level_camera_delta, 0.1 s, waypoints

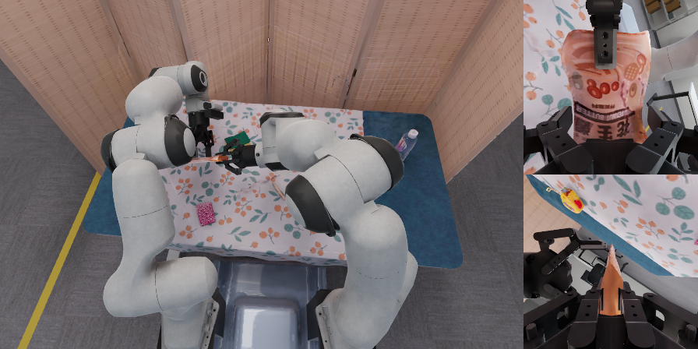R -152 923 613, -92 35 15, 7 53 -84, 13. L -219 936 632, 7 54 -84, -37 -77 -53, 85. Camera 1105, 0 86 51, 100 0 0

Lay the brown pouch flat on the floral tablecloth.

R501502498492503501487 L488480524500500501500
